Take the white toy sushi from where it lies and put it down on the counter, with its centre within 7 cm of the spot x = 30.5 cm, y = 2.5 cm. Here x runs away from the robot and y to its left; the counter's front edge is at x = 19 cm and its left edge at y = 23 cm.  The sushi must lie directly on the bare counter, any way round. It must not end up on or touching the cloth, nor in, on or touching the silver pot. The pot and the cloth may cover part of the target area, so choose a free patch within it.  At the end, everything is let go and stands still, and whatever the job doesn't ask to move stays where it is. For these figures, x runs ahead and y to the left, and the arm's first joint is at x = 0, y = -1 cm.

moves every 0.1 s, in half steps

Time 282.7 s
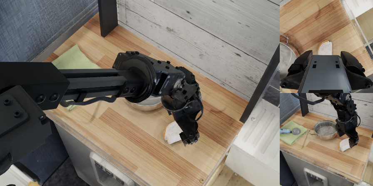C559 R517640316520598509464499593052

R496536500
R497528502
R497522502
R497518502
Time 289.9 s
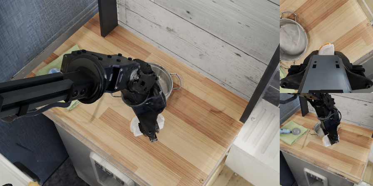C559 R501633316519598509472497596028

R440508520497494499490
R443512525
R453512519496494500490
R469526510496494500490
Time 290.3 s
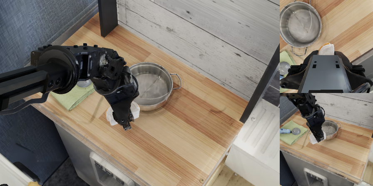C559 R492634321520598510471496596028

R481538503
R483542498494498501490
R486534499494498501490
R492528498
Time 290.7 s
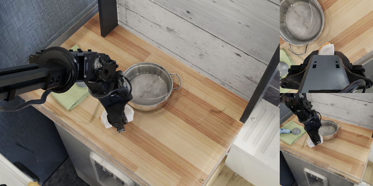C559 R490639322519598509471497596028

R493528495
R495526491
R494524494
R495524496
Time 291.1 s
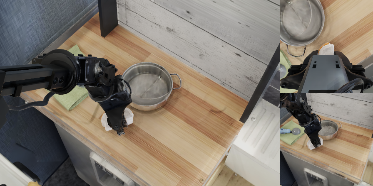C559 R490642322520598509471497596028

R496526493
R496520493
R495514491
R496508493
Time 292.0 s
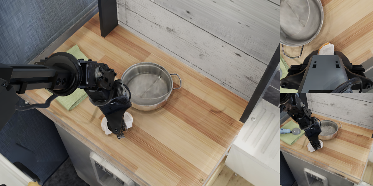C559 R490645321520598508471498596028

R497504499
hold
hold
R499502498498500501514
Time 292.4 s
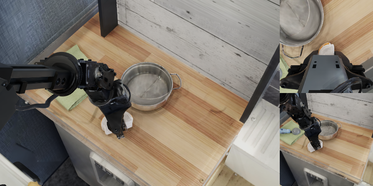C559 R490645321520598508471498596028

R499502498498500501510
R499502498500500500508
hold
R501496502
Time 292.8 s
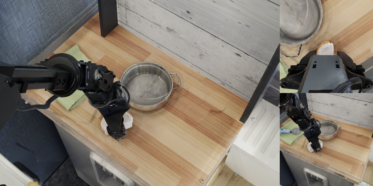C559 R489646321519598506470499596037

R502496503
R501478502
R501460502
R498434505502500499514
R494418510502500499514
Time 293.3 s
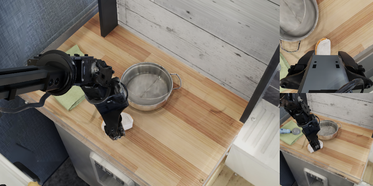C559 R488641319519598503472502596042

R483412528506498499509
R472418536508498498500
R461432540506498499500
R455444543
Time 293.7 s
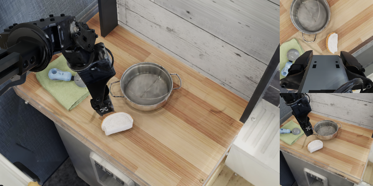C559 R483625324520598504470502595050

R470466528
R485484515
R496494505
R497494504
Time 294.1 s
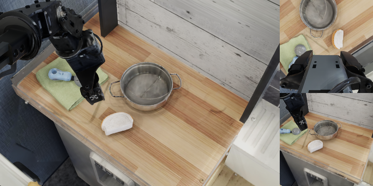C559 R481623327520598505469502595050

R497492504
R499494503
R499494503
R499494503
hold
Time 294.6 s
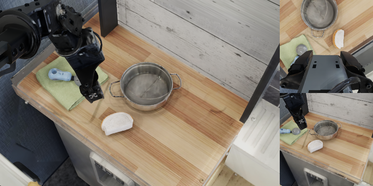C559 R480622327520598506470501595050

hold
hold
hold
hold
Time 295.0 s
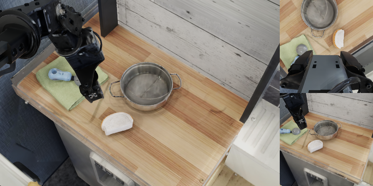C559 R480622327520598506470500595050

hold
hold
hold
hold
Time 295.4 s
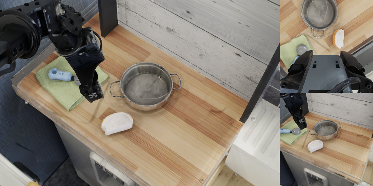C559 R480622327520598506470500595050

hold
hold
hold
hold
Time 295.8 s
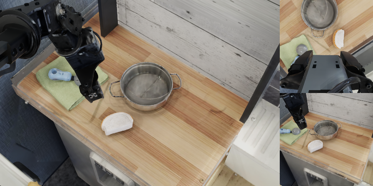C559 R480622327520598506470500595050

done
